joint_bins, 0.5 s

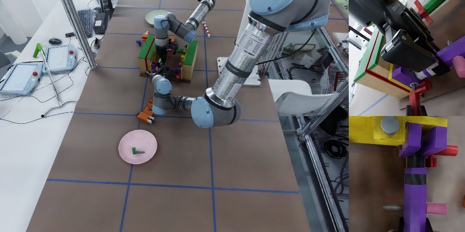R joints 32 -33 67 -72 117 -100, 499 62 64, -2 21 -98, 18 96 20, 31. L joints -38 -125 -55 -193 -106 33, 564 125 69, 34 -79 -52, -72 14 -68, 16. Camera 377 1112 1026, 3 -58 -82, -100 -4 0

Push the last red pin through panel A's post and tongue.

128 128 128 128 128 128 0 127 127 129 129 124 126 1
